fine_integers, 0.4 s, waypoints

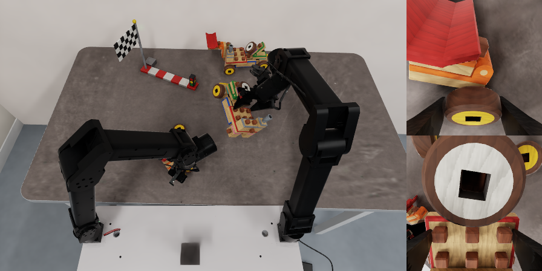R 376 -180 163, 2 54 -84, 30 -80 -52, 77. L 224 18 28, 29 5 -96, 79 -58 21, 51. Camera -142 -32 836, 52 -1 -86, 0 -100 1
37555,-18040,16266,-25431,-3819,-1347,7715,22361,1775,2817,26735,13993,4306,5100

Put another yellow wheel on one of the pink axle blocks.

37581,-18061,16299,-25424,-3853,-1324,3630,22359,1674,3173,26691,14072,4269,970
